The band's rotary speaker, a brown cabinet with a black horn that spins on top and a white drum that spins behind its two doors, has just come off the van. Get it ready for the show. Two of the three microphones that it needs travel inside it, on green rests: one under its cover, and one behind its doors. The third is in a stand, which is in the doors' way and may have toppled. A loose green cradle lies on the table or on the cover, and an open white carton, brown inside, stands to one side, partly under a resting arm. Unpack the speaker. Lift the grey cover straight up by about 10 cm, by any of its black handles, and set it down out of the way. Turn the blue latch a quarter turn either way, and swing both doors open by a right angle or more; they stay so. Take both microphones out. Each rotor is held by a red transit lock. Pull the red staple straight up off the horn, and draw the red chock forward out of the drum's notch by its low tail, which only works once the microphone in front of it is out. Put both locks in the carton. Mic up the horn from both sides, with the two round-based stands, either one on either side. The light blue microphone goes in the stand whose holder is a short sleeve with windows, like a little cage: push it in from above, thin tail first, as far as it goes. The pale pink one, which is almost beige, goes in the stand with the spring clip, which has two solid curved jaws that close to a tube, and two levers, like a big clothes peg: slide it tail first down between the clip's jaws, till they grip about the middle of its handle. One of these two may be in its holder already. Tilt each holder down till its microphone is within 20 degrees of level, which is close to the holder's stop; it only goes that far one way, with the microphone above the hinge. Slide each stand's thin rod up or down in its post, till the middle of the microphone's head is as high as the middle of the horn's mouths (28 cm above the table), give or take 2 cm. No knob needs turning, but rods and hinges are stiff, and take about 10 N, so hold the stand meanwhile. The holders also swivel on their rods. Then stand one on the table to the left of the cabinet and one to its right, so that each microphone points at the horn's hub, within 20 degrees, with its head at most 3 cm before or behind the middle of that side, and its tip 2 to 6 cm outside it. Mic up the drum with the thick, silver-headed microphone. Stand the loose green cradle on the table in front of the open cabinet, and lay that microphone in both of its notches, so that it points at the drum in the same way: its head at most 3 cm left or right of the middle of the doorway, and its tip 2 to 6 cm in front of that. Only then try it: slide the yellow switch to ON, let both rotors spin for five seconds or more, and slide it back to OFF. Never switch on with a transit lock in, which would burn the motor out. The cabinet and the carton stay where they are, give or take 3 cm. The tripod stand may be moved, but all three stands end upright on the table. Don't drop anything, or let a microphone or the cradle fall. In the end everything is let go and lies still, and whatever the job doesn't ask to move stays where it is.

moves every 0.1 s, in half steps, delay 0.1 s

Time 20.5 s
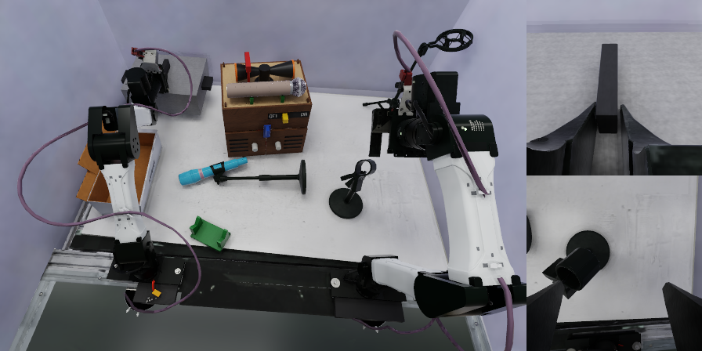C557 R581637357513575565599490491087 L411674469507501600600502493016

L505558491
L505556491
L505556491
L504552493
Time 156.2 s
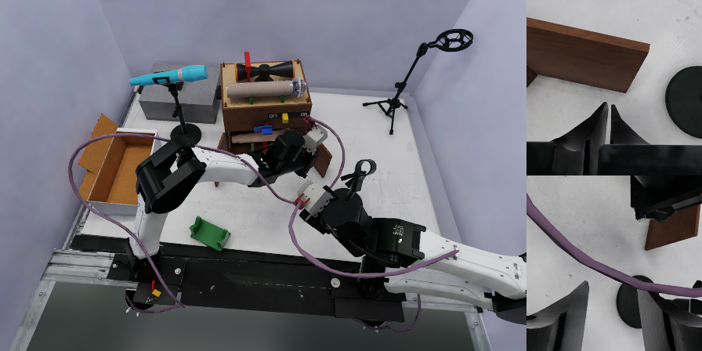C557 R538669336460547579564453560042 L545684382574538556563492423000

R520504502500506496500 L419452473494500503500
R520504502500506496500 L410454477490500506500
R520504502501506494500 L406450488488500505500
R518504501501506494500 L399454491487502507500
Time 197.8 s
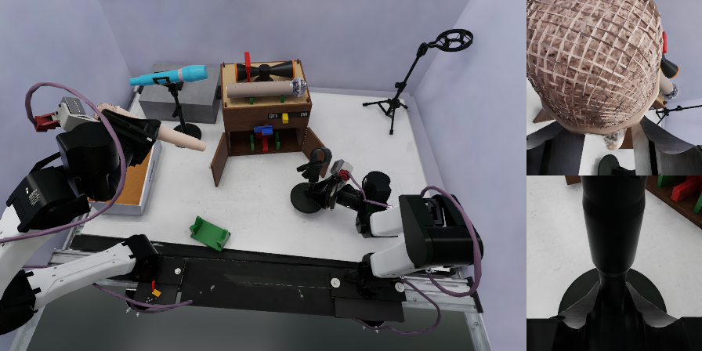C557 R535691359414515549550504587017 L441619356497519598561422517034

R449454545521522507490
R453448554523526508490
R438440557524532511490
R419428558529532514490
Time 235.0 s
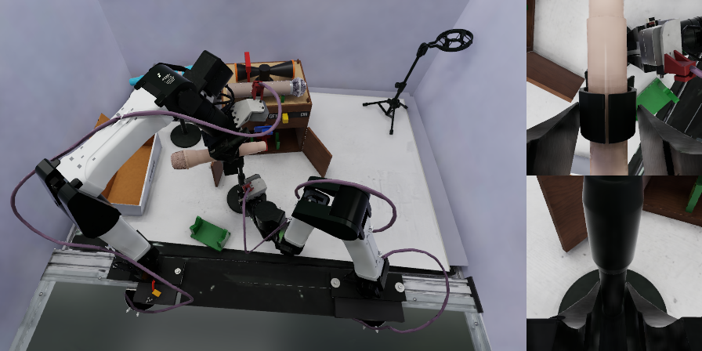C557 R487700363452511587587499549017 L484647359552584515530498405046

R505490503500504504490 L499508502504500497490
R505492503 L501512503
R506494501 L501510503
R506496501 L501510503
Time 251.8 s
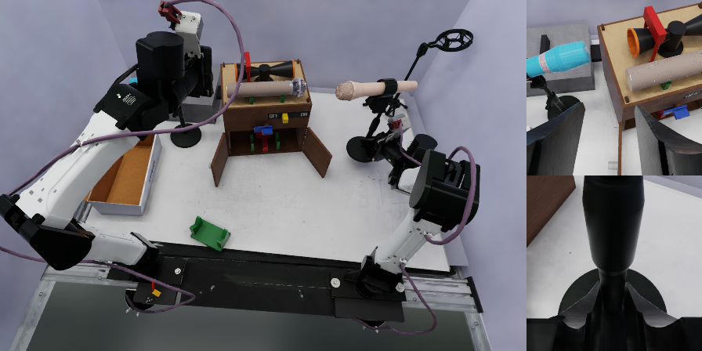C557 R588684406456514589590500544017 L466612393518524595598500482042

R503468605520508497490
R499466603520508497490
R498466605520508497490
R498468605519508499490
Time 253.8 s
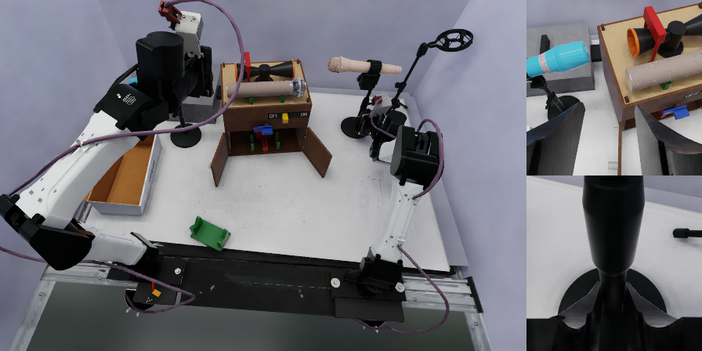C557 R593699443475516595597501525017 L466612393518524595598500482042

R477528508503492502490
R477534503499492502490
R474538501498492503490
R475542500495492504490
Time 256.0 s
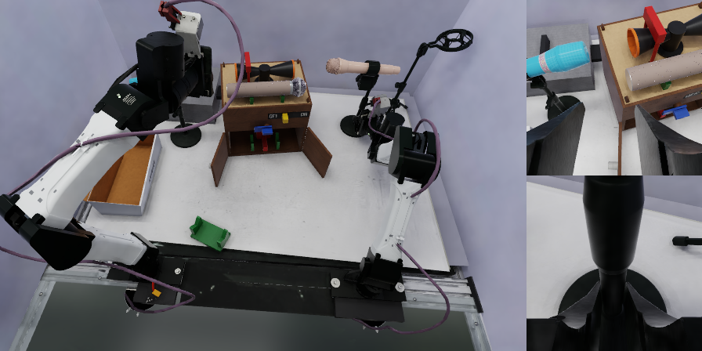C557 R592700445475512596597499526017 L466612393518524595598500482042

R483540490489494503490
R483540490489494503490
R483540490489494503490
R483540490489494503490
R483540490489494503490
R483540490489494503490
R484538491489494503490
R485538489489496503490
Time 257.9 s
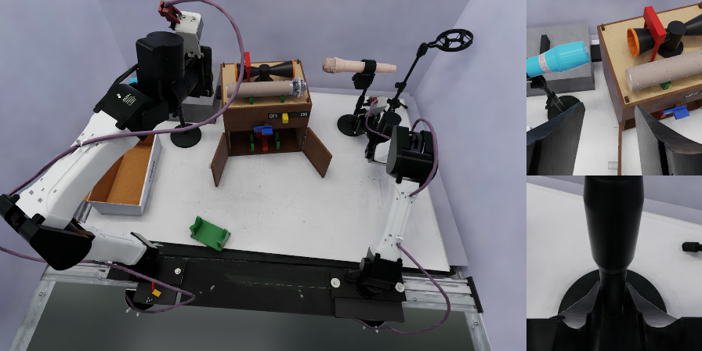C557 R589700446473511596596499527017 L466612393518524595598500482042

R498366512532504495490
R508366511532506495490
R515366511532506495490
R515366511532506495490
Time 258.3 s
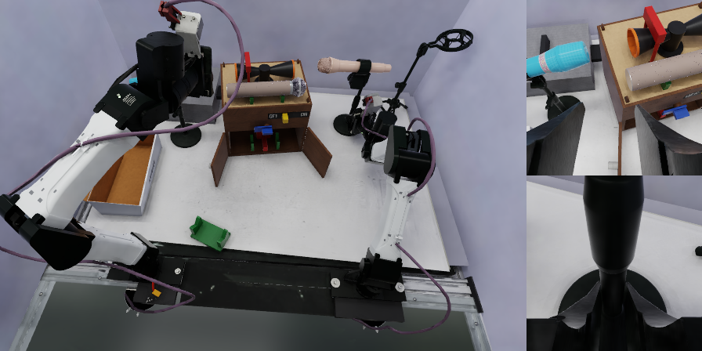C557 R586700446471511595596499529017 L466612393518524595598500482042

R514398508524506498490
R513430505517506498490
R512460500510506499490
R512490495502506501490
R511500492499506502490
R510510490496506503490
R510510490496506503490
R510510490497506501490
R510508490497506501490
R510510490496506503490
R510510490496506503490
R510508490497506501490
R510508490497506501490
R510510490497506501490
R510510490497506501490
R510510490496506503490
R510508490496506503490
R510508490496506503490
R510510490497506501490
R510510490496506503490
R510510490496506503490
R510508490497506501490
R510508490497506501490
R510508490497506501490
R510508490496506503490
R510510490496506503490
R510510490496506503490
R509508492496504503490
R509508492496504503490
R509508492496504503490
R509508492496504503490
R505506496496502503509 L515510511502496501500
R500500500496500503500 L527518522503494499500
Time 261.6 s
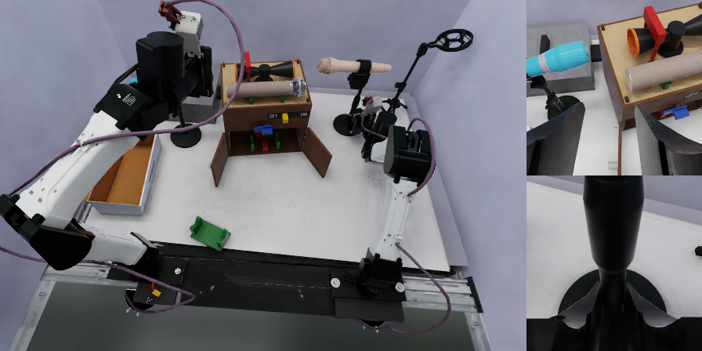C557 R585700446472511595596499529017 L466612393518524595598500482042

R500500500496500503515 L546530540505490498500
R500500500496500503514 L557542557505486498500
R500500500497500501511 L553540557505484498500
R502498501498500499516 L553536557508482498500
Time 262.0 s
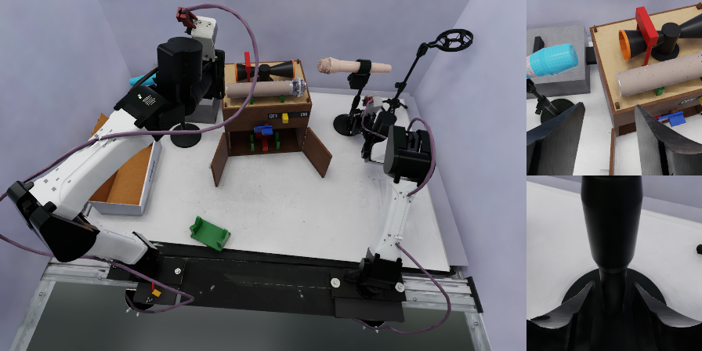C557 R585700446472512595596501529030 L473617397515524596599502484042

R501496503498500499516 L550528558512480495500
R501496503501500498511 L553524560513480493500
R501494503 L552528559513480493500
R501492503 L547522552513482493500
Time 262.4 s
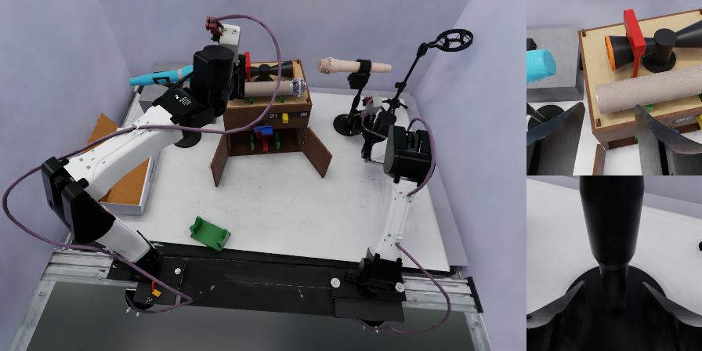C557 R585701446471513595596501529046 L482625404509522597599503490042

R503492504 L537506544514484492500
R503492504 L528492536512486491500
R503492504 L522484531512488491500
R503492504 L519480527512490491500
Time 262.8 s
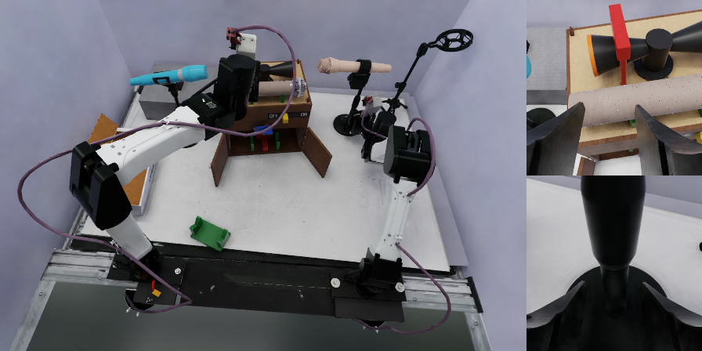C557 R585701446471513595596501529046 L488631410503520598600504496042

R503492504 L518480521512492491500
R503492504 L517482519509494492500
R503492504 L517484519508494493500
R503492504 L517484519508494493500
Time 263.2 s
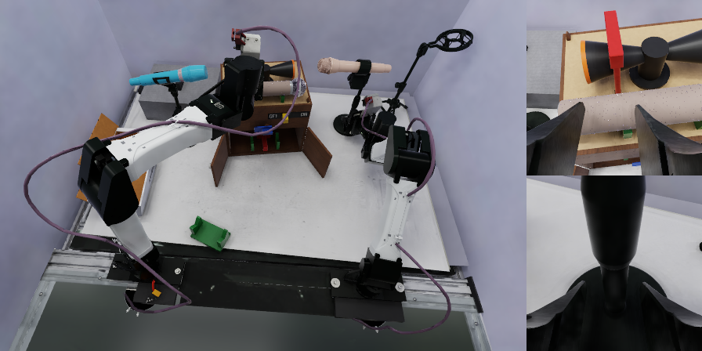C557 R585701446471513595596501529046 L490632412501517598600503499042

R503492504 L519486520507494495500
R503492504 L513486517506494494500
R503492504 L511482513506496494500
R503492504 L506480510506496494500
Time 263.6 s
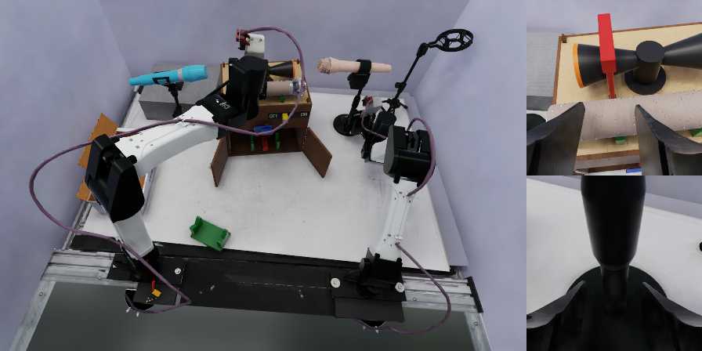C557 R585701446471513595596501529046 L492633414499516599600503500042

R503492504 L505480507506498494500
R501492503 L505480507506498494500
R502494501 L505482507505498496500
L505482507505498496500
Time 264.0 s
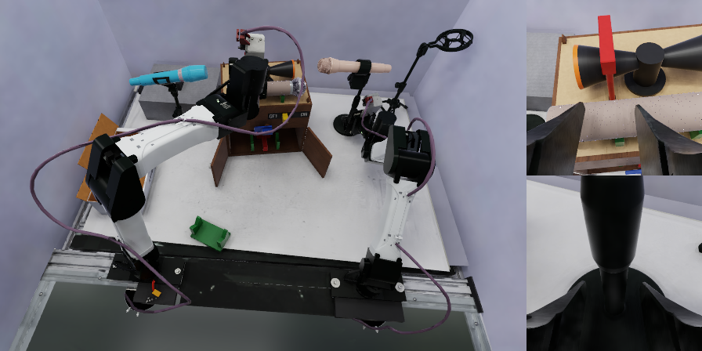C557 R585700446471512595596501529046 L492632414499516599600502500042

L505482507505498496500
L505482507505498496500
L505482507505498496500
L503484506505498496500
L503484506
L504486505
L504488505
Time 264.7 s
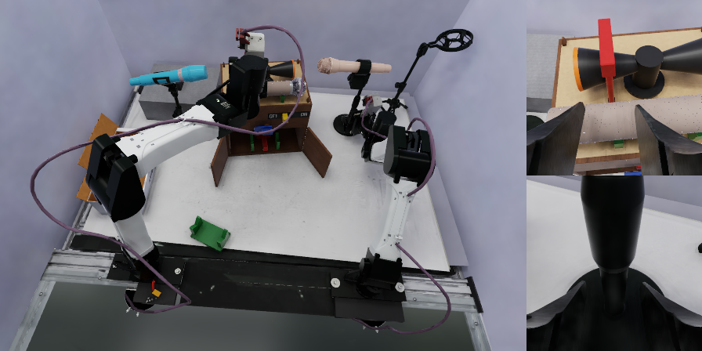C557 R585700446471512595596501529046 L492631414499515599600502501042

L504488505
L504488505
L504490505
L504490505
L504492505
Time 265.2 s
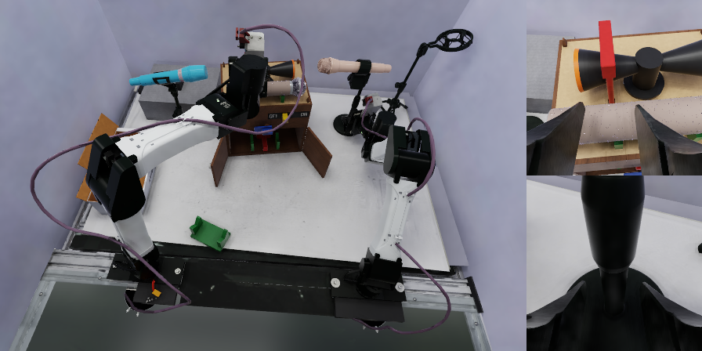C557 R585700446471512595596501529046 L492631414499515599600501501042

L504492505
L504492505
L504492505
L504492505
L504492505
L503494502
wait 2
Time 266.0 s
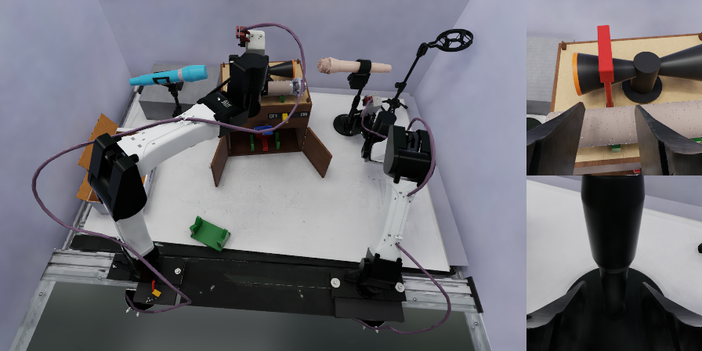C557 R585700446471512595596501529046 L493630415499514599600501501042

hold
R505498482 L497504517500496500500
R511496465 L495506534500494500500
R516490435 L492512551500492500500
R516474419501498498500 L488516558498490499500
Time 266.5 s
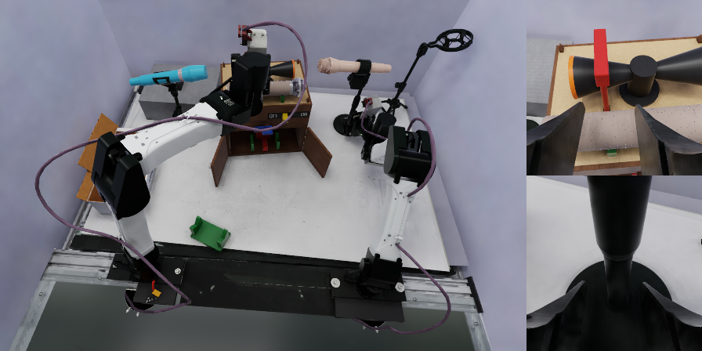C557 R585702445471513595596501529046 L494630416498513599600500502042

R517462434506498497500 L480514548497490501500
R501442441508494493500 L478506538500492500500
R482438442507490492500 L480506528500494500500
R469446432502488492500 L481504526
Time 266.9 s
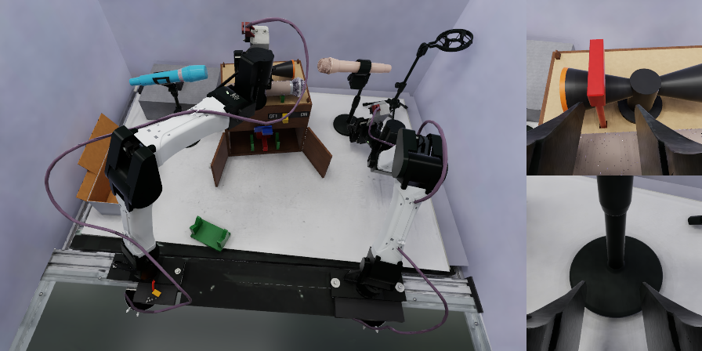C557 R588698433473515595596501527046 L494632423495514599600500505042

R461444430499486493500 L482506531500494500500
R456450432495486493500 L481506533499494502500
R449462428489484491500 L482506531499494502500
R445468426486484492500 L483506522
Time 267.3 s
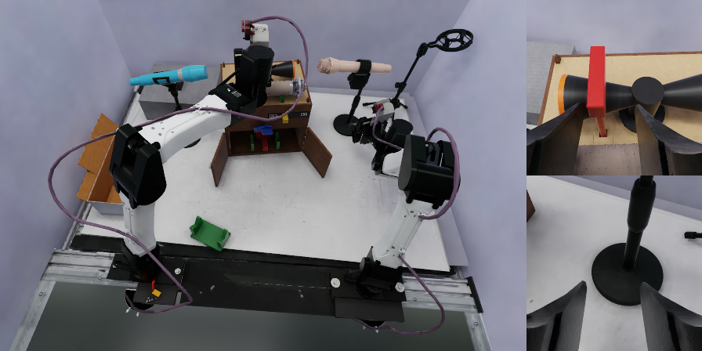C557 R585687425470512595595496531046 L494633426493513599600500507042

R444474425483482493500 L482504515
R446480421482484495500 L482504511
R446486421481484494500 L482502511
R447490419479484493500 L481504510
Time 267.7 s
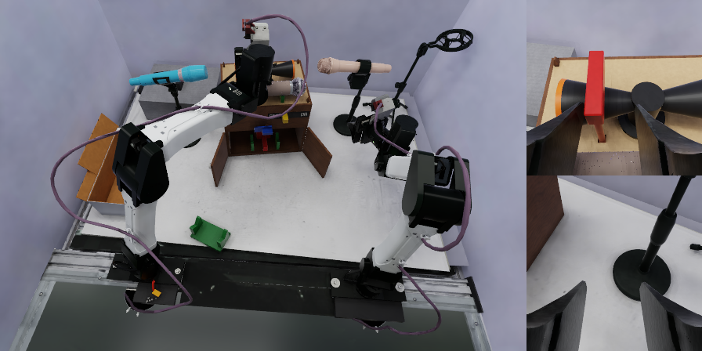C557 R578674414465514592592491537046 L494633428493513599600500508042

R451498429478486494500 L483504509
R457506434478486494500 L482506508497496501460
R461516439477488496500 L482504508497496501460
R471534454478490499500 L482506508497496501472
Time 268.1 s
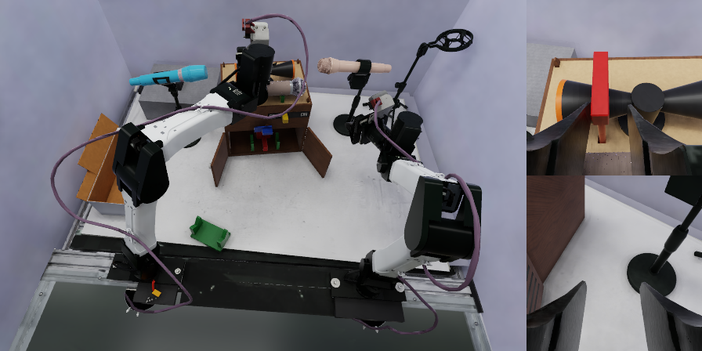C557 R572664405461517590590487542046 L493633428491513599600500509021

R479544468478492502500 L496506507497504501487
R486550480480494503500 L496494507497504501487
R488550484483496502500 L496480507498504499487
R489544487485496503500 L497468505
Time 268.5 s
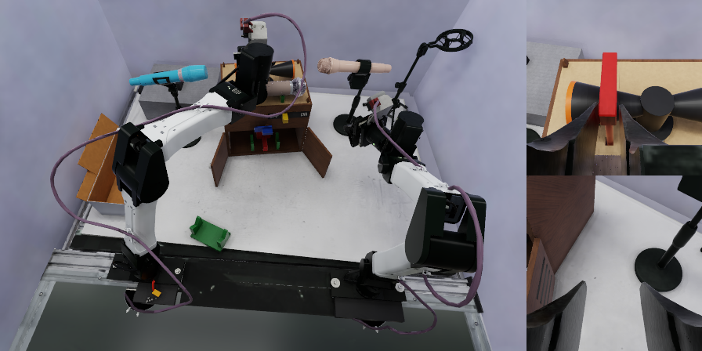C557 R570664402459520589589487544046 L492632428489513599599501511014

R489542487487496502500 L497456505
R488538489487496502500 L496450503
R488536489487496502500 L496452503501502498490
R490536490487496502500 L497452496504504500490
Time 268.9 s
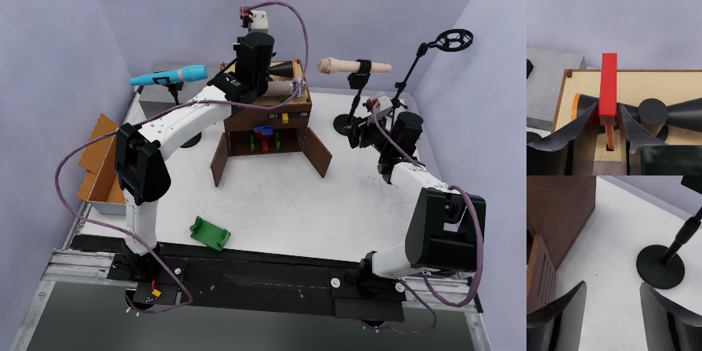C557 R570665402459521589589488544046 L492625428489511599599500511014

R490534490489496503500 L495460488507502504490
R489532491490496501500 L496460482509502508490
R489532491490496501500 L493444475516502509490
R489532491490496501500 L489422466518500508490
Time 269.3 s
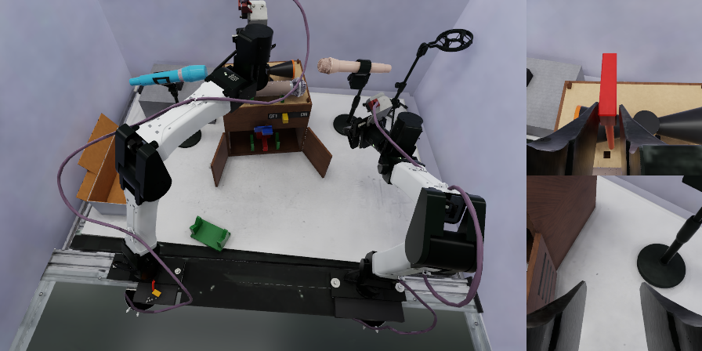C557 R570665402459522589589488544046 L492619428490508599599498510014

R489532491490496501500 L482408458521498507490
R489532491490496501500 L452406450511492509490
R491530492490496501500 L425410446502486508490
R492526493492498502500 L407416445495482509490
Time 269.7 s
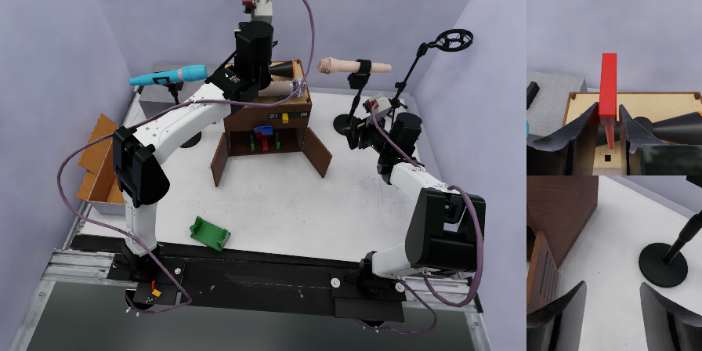C557 R570666401459522588589488545046 L493612425490501599599501510014

R497518496495498502500 L394444443484482512490
R497516498 L389476440476484514490
R498512499 L385506440466484515490
R498512499 L407516457473488512490
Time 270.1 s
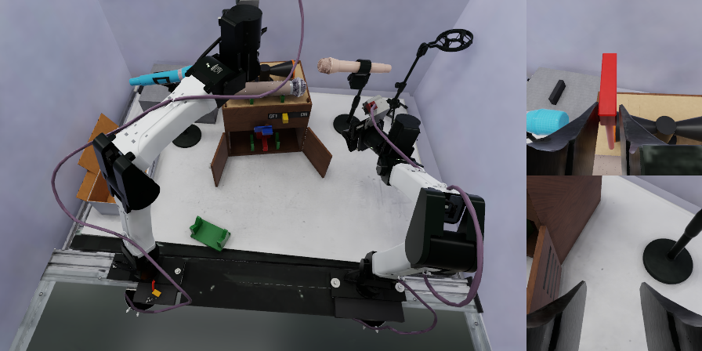C557 R569668400458524588588489545046 L484603418483503599599503516014

R498512499 L412532460471490511490
R497512501 L416548457468492512490
R499510502 L409560453464492512490
R499510502 L424554460469494510490
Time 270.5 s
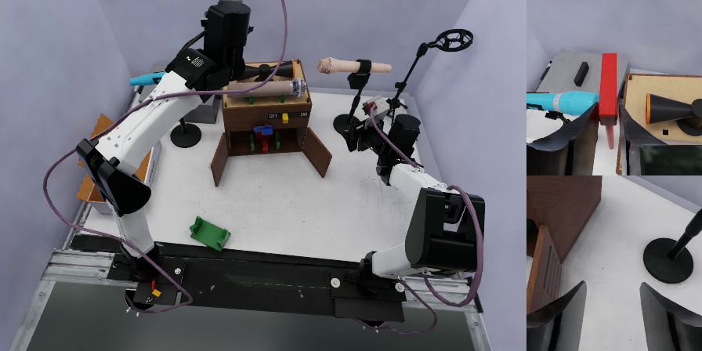C557 R569668400458524587588490545046 L474605414478514597597510521014

R499510502 L425562458467496509490
R499510502 L426568456466498508490
R499510502 L417578451460498510490
R499510502 L429562460468498507490
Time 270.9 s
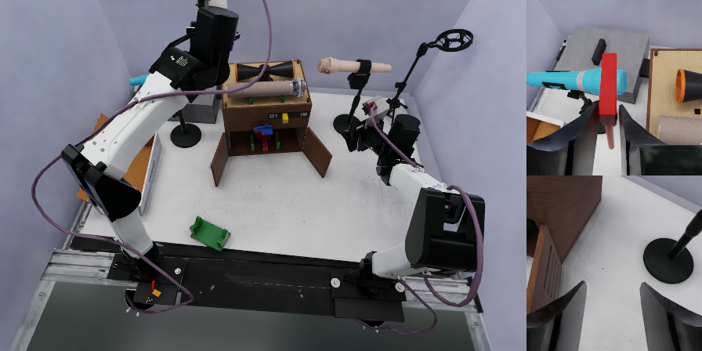C557 R569668400458524587588490546046 L463612409474526593596517523014

R499508502 L431560456467498506490
L430564454467498506490
L419576448461496508490
L430564454467496506490
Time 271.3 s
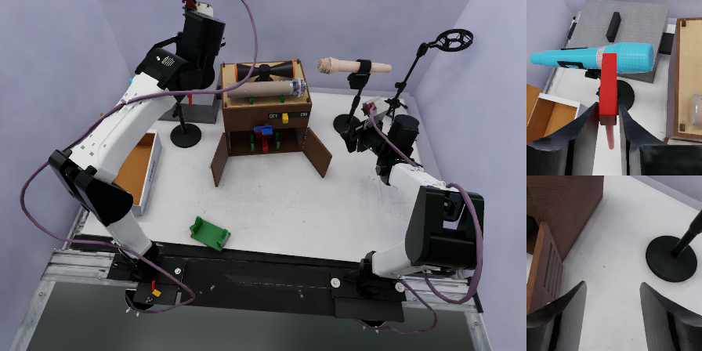C557 R569669400457525587588491546046 L454619405471537588595522522014

L432562450467498506490
L430562449467498506490
L420574443461498508490
L432558450467498506490
